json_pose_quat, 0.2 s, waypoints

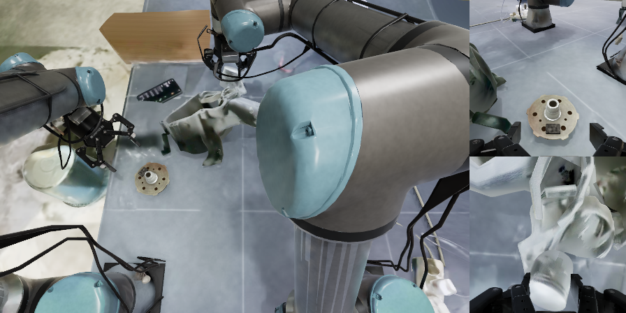R 616 27 110, -1 0 -100, -6 100 0, 53. L 340 301 96, -44 -61 -66, -81 59 0, 87. Camera 73 2 748, 39 1 -92, 1 -100 -1
{"right": {"position": [0.616, 0.027, 0.110], "rotation": [0.004, 0.031, -1.000, -0.001], "gripper": 0.053}, "left": {"position": [0.340, 0.301, 0.096], "rotation": [0.369, 0.414, -0.811, 0.189], "gripper": 0.087}}

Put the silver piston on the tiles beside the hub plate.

{"right": {"position": [0.616, 0.027, 0.112], "rotation": [0.002, 0.035, -0.999, 0.000], "gripper": 0.012}, "left": {"position": [0.339, 0.301, 0.095], "rotation": [0.372, 0.414, -0.809, 0.188], "gripper": 0.088}}
